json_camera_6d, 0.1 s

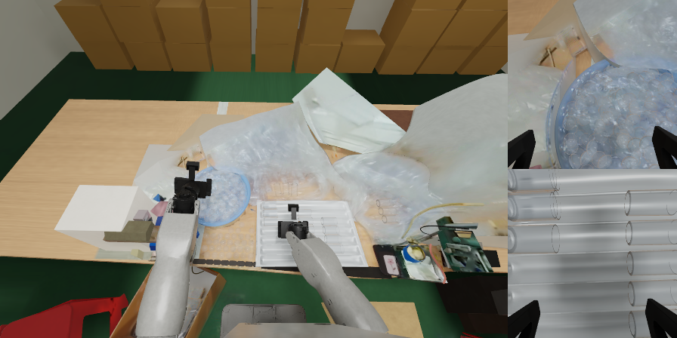R 167 261 921, 6 15 99, 100 0 -6, 80. L -235 49 841, -9 -29 95, 99 8 12, 89. Base. Camera 1064, 0 -56 -83
{"right": {"position": [0.167, 0.261, 0.921], "rotation": [0.011, -0.988, 0.154, 0.998, 0.001, -0.062], "gripper": 0.080}, "left": {"position": [-0.235, 0.049, 0.841], "rotation": [0.115, -0.954, -0.278, 0.989, 0.084, 0.122], "gripper": 0.089}, "base": [0.000, 0.000, 0.000]}

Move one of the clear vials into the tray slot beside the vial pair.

{"right": {"position": [0.167, 0.263, 0.921], "rotation": [0.012, -0.988, 0.156, 0.998, 0.002, -0.062], "gripper": 0.080}, "left": {"position": [-0.235, 0.049, 0.841], "rotation": [0.115, -0.954, -0.277, 0.989, 0.084, 0.122], "gripper": 0.089}, "base": [0.000, 0.000, 0.000]}
